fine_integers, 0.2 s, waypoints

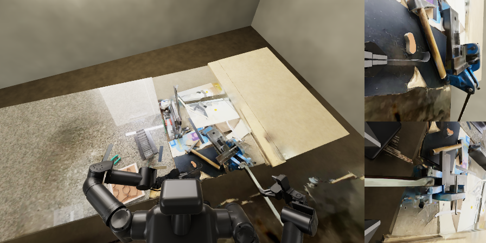R 191 -495 158, 56 36 -74, 55 -84 1, 107. L 259 -17 43, 32 -76 -57, -92 -40 2, 2. Camera 54 -15 1181, 48 1 -88, -1 -100 -1
19086,-49490,15766,-26464,-7961,-10165,10660,25918,-1705,4313,20078,-13070,10425,242

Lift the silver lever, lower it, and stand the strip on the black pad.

19023,-49503,15807,-26400,-7821,-10240,10660,26074,-1930,3406,19990,-13028,10540,0
